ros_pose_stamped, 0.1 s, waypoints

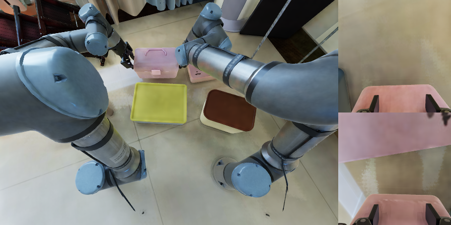R 608 -47 117, -1 34 -94, -100 -2 0, 63. L 601 225 115, 1 -33 -94, 100 3 0, 63. Camera 79 7 766, 31 1 -95, 1 -100 0
right_pose: {position: {x: 0.6081, y: -0.0473, z: 0.1167}, orientation: {x: -0.703, y: 0.690, z: 0.123, w: 0.122}}
right_gripper: {position: 0.0632}
left_pose: {position: {x: 0.6010, y: 0.2248, z: 0.1148}, orientation: {x: 0.687, y: 0.707, z: -0.120, w: 0.120}}
left_gripper: {position: 0.0634}

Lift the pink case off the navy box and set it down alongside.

right_pose: {position: {x: 0.6090, y: -0.0429, z: 0.0903}, orientation: {x: -0.708, y: 0.685, z: 0.122, w: 0.122}}
right_gripper: {position: 0.0626}
left_pose: {position: {x: 0.6030, y: 0.2234, z: 0.0867}, orientation: {x: 0.685, y: 0.708, z: -0.121, w: 0.122}}
